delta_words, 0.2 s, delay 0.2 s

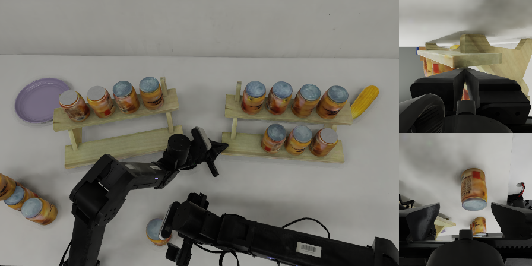R -66 773 136, -53 82 20, -34 1 -94, 85. L 72 839 397, 88 26 40, -41 -1 91, 0. Camera 892, -1 88 47, 100 1 0

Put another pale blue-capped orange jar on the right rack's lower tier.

R left 15 near 14 ccw 3 tipleft 1 open 1 L left 2 down 12 near 2 tipnear 1 tipleft 1
